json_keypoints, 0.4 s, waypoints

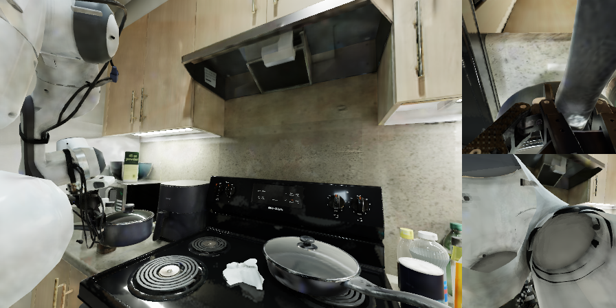R 439 394 75, 31 -6 -95, 17 99 0, 30. Camera -25 -296 326, 92 37 8, 37 -93 3
{"arm": {"points": [402.0, 401.1, 189.4, 434.9, 369.6, 75.6, 443.3, 418.9, 75.4]}}

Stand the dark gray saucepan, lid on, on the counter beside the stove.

{"arm": {"points": [403.4, 403.5, 128.1, 437.0, 386.5, 13.7, 440.8, 406.4, 13.7]}}
